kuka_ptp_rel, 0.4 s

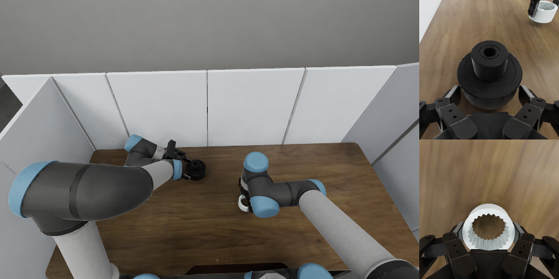R joints -178 -104 138 -124 -90 77, 317 -107 41, 0 0 -100, -97 -26 0, 65. L joints -187 -70 120 -141 -140 87, 493 133 41, -8 -76 -64, -100 9 1, 82. Camera -84 60 912, 66 -3 -75, -6 -100 -1

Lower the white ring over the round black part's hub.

R: PTP_REL {A1 0.00, A2 -0.01, A3 0.09, A4 -0.09, A5 0.00, A6 0.00}
R: GRIP(24.4)
L: PTP_REL {A1 -0.03, A2 0.09, A3 -0.04, A4 -0.07, A5 0.00, A6 -0.05}
L: GRIP(42.0)
